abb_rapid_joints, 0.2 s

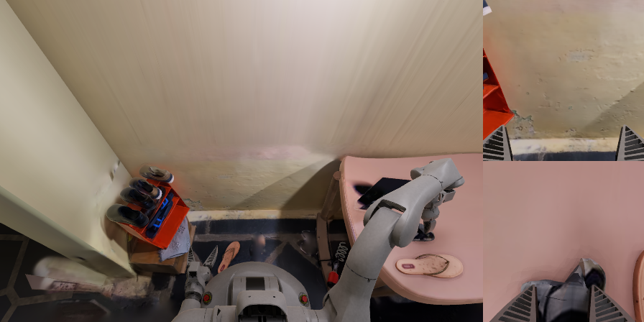R joints 92 -13 120 -64 -122 -61 -45, 368 -701 752, -11 -38 -92, -96 -19 19, 55. L joints 127 -18 -6 -163 5 16 -20, 338 255 548, 93 -1 -36, 0 -100 1, 118. Camera -60 32 1655, 66 3 -75, 2 -100 -3
T_ROB_R: MoveAbsJ [91.8,-13.3,119.9,-63.7,-121.8,-61.0,-45.5], vmax, fine, tool0;
T_ROB_R: g_MoveTo 54.9;
T_ROB_L: MoveAbsJ [126.7,-18.0,-5.6,-163.2,4.7,15.7,-20.1], vmax, fine, tool0;
T_ROB_L: g_MoveTo 118.4;

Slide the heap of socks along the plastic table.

T_ROB_R: MoveAbsJ [91.2,-13.3,120.0,-63.9,-122.2,-60.6,-45.1], vmax, fine, tool0;
T_ROB_R: g_MoveTo 55.6;
